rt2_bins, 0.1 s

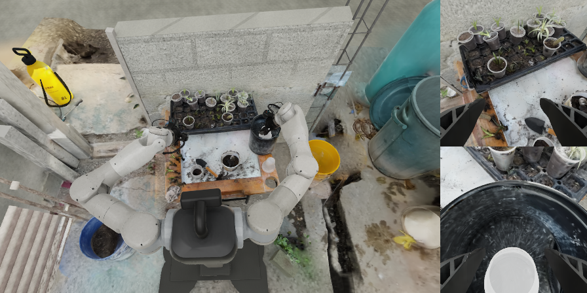R 579 -350 190, 30 36 -88, 77 -64 0, 74. L 512 110 320, 60 -29 -74, -42 -91 1, 69. Camera -151 -49 1328, 49 -3 -87, -8 -100 -1

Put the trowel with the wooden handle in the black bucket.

0 128 128 128 128 128 128 23 128 128 128 128 128 128 38
